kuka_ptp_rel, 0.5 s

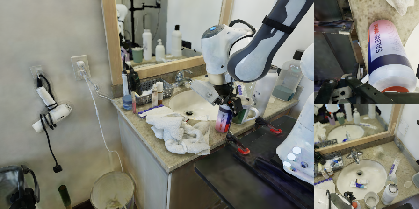R joints -25 -16 52 -169 -13 145 135, 272 46 97, -6 -40 -91, 98 -17 1, 88. Camera -100 629 505, 72 -46 -52, -54 -84 1

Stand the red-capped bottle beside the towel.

PTP_REL {A1 -0.77, A2 -0.45, A3 1.04, A4 -0.05, A5 0.97, A6 0.04, A7 -0.70}
